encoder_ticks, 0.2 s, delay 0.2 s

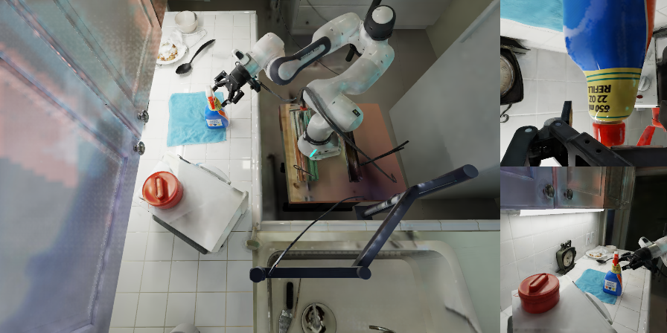R joints -139 73 94 -163 -38 167 -46, 461 -86 187, 76 51 -42, -56 83 0, 85. Camera 340 547 990, -1 -37 -93, -100 4 0
464,2876,3113,189,1618,3947,1526,85

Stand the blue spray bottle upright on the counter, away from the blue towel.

549,2816,3083,210,1622,4024,1545,84
